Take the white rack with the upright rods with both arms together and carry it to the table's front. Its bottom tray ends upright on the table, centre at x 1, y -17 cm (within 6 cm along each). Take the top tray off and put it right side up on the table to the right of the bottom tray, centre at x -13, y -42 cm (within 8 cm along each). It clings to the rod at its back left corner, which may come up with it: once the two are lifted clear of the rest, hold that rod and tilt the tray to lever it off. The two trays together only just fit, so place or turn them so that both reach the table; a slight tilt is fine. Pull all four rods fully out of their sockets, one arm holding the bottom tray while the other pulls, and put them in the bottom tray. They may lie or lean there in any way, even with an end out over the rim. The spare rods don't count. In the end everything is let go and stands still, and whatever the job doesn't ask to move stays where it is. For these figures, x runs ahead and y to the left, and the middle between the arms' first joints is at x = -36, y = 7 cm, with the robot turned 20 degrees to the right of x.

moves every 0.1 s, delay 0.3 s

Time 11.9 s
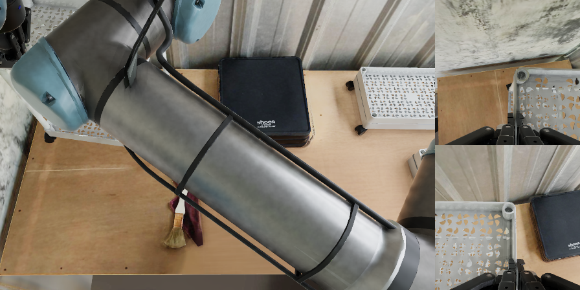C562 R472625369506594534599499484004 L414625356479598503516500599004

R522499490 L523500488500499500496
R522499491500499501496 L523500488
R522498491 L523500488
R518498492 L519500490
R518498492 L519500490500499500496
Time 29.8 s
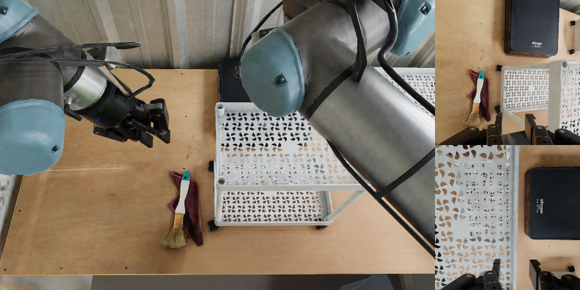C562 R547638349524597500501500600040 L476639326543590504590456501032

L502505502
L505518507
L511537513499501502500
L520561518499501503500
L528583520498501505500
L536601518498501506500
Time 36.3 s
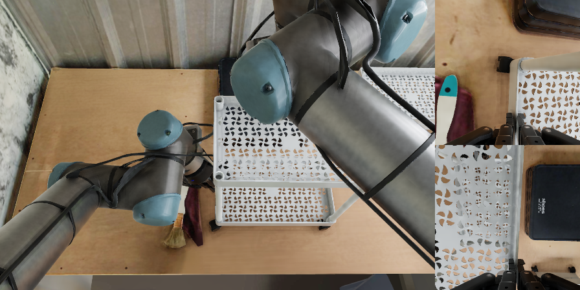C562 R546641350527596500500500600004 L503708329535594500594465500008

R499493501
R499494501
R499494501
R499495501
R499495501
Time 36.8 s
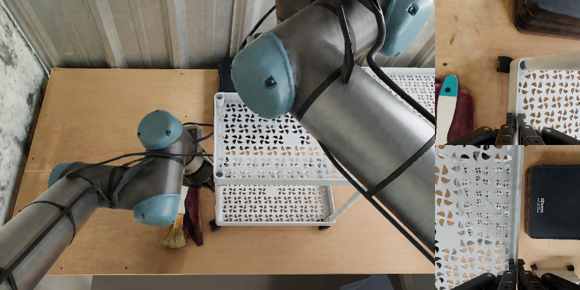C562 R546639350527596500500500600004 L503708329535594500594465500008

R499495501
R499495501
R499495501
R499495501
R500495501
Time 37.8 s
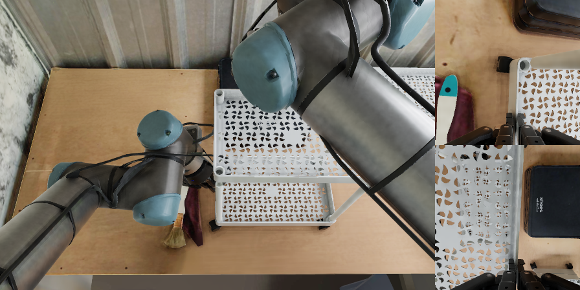C562 R546636350527596500500500600004 L503708329535594500594465500008

hold
hold
hold
L499500500500500500532
L499500500500500500532
L499500500500500500532
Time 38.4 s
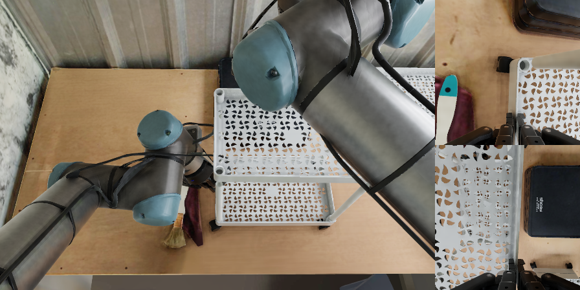C562 R546636350527596500500500600004 L503708329535594500594465500008

L499500500500500500532
L499500500500500500522
L499500500500500500509
hold
hold
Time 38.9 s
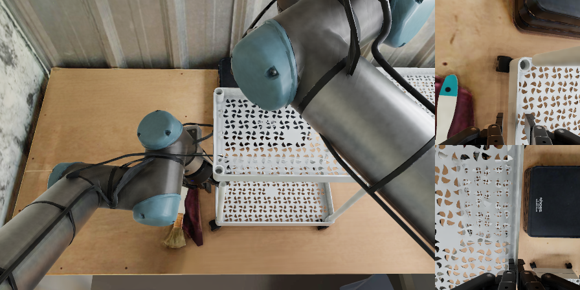C562 R546636350527596500500500600004 L503708329535594500594465500035

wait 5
L499494501
L496488501501501500500
L494483502502502499500
L493479503503503499500
L492477503503503498500
L492478503503503498500
L491478504507506497500
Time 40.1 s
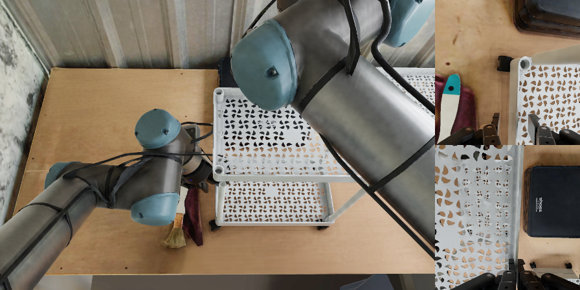C562 R546636350527596500500500600004 L502706328535594500594465500040

L491478506510509495500
L491479507513511494500
L491481508516515491500
L490482510519517490500
L490483511521520489500
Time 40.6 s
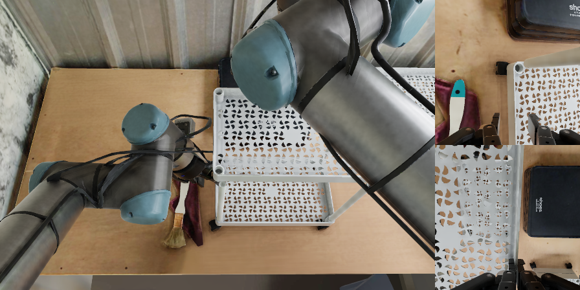C562 R546636350527596500500500600004 L500699330537593504593463493040

L490483512523521488500
L491483512524522488500
L492483512524522487500
L494484513525522487500
L495484513525522487500
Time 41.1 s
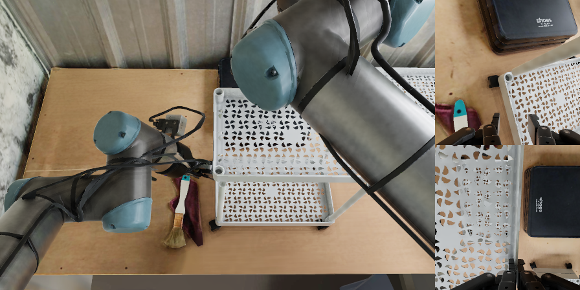C562 R546636350527596500500500600004 L497694332549586513585457469040

L496484513525522487500
L497484513525522487500
L498484514524522487500
L499485514524522487500
L501484514524522487500
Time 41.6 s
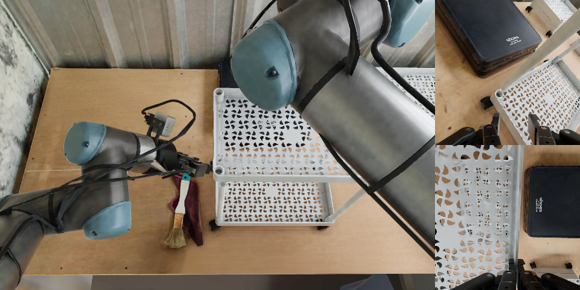C562 R546636350527596500500500600004 L495689336564574520568458439040

L501483515524522487500
L502483515524522487500
L503484515524522487500
L504484516525521487500
L505484516525521487500
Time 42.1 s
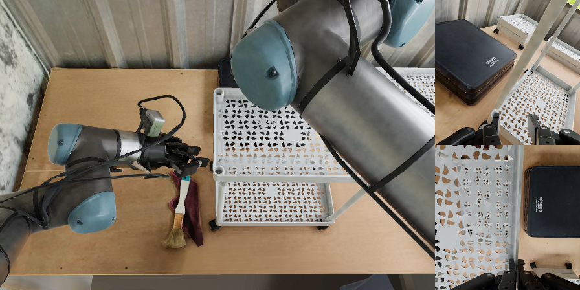C562 R546636350527596500500500600004 L495684340578559520545469417040

L504485514522519488500
L504487513519517490500
L503489511516514491500
L503490510515513492500
L502493508511509494500
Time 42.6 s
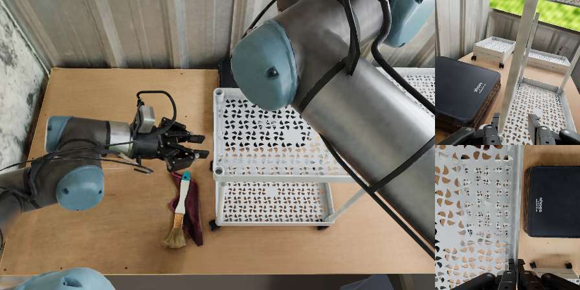C562 R546636350527596500500500600004 L497679344589544514522487403040

L501495505507506496500
L500497504504503498500
L500499502
hold
hold
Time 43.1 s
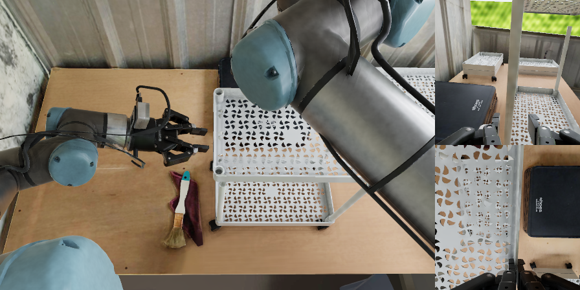C562 R546636350527596500500500600004 L497677346593535508509499400040

hold
L506502502
L511504503
L517506504
L520508503501500499500
L522509503
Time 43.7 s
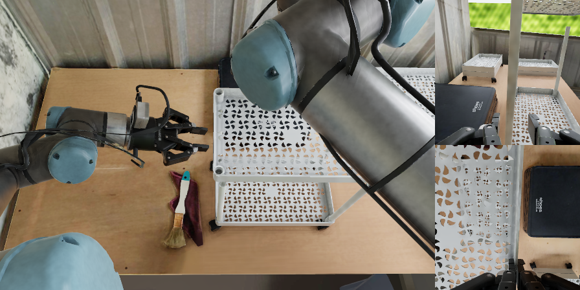C562 R546636350527596500500500600004 L498677347593535508508500400040

L523509503
L524509503
L524509503
L518507502500500500460
L513505501500500500460
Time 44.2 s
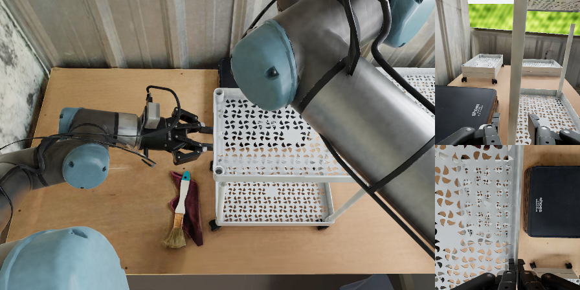C562 R546636350527596500500500600004 L503679348594534508509501400040

L507503500500500500460
L504502500
L502501499500501500472
L501501499500501500486
L501501499500501500487
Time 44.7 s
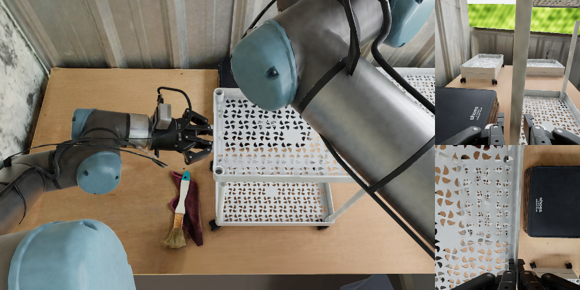C562 R546636350527596500500500600004 L508680349594534509509502400021

L501500500500500500487
hold
hold
hold
hold
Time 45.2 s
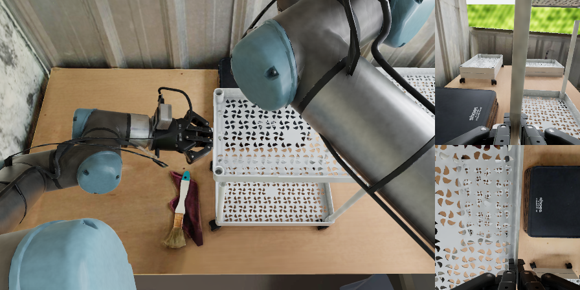C562 R546636350527596500500500600004 L508680349594534508508502400014

hold
hold
R500498500500500502496
R500497500500500503496
R499495500500500505496
